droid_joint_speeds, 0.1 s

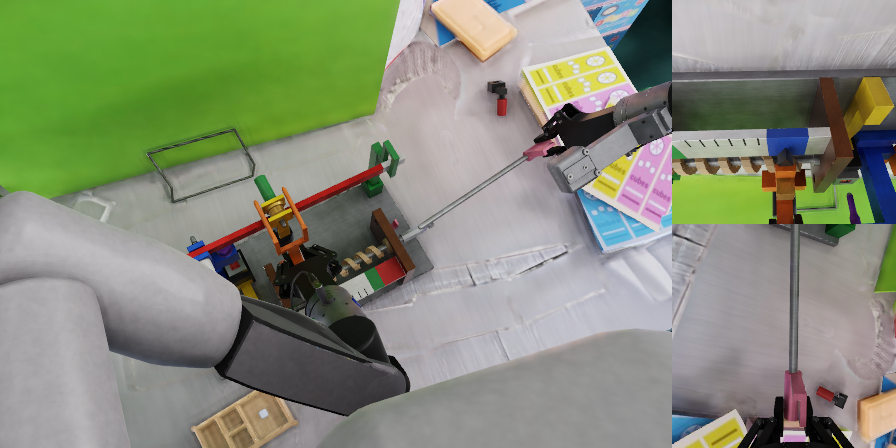R joints -66 113 17 -90 13 -16 16, 404 -362 126, 34 32 -89, 87 24 42, 16. L joints -83 2 139 -109 53 55 -79, 362 38 124, 72 11 -68, -15 99 0, 16. Camera 117 64 928, 32 -11 -94, -32 -95 0

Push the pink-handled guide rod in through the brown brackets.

[-0.58, 0.14, 0.44, 0.22, 0.25, 0.11, -0.13, 1.00, 0.00, 0.00, 0.00, 0.00, 0.00, 0.00, 0.00, 1.00]
